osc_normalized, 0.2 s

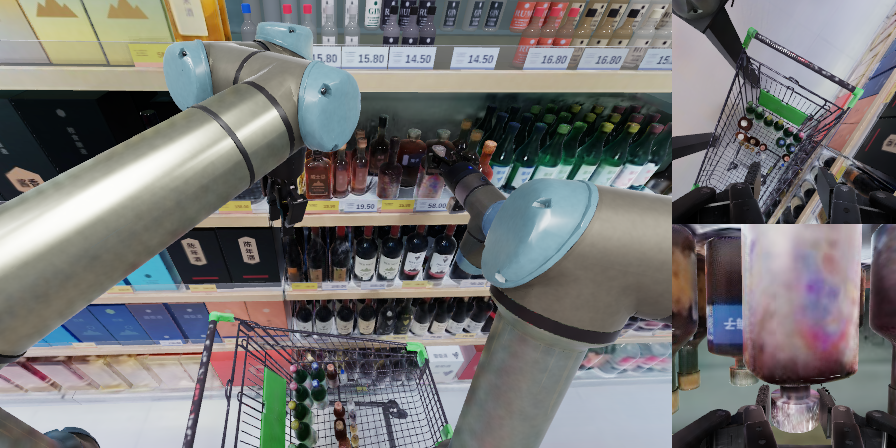R 731 -297 1486, 99 14 0, -14 99 1, 41. L 450 97 1486, -7 12 -99, 84 54 0, 48. Camera 5 13 1871, 75 -4 -66, -4 -100 1

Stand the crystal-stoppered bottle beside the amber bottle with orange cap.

[-0.020, 0.000, -0.002, 0.000, 0.000, 0.000, -0.38, 0.000, 0.000, 0.000, 0.000, 0.000, 0.000, -0.09]
